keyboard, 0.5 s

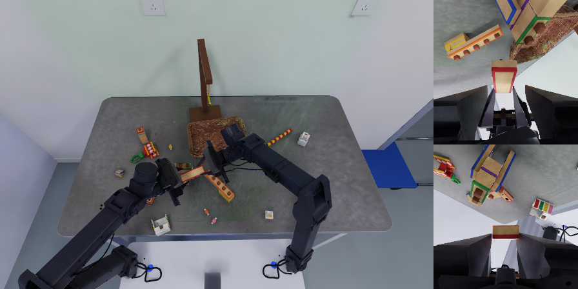R -53 757 391, -79 59 -15, 42 35 -84, 31. L -115 746 360, 61 55 57, -43 -37 82, 46. Camera 955, 1 83 56, 100 -1 0

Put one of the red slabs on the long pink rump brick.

R> a1 s1 x31 L> d4 f3 w4
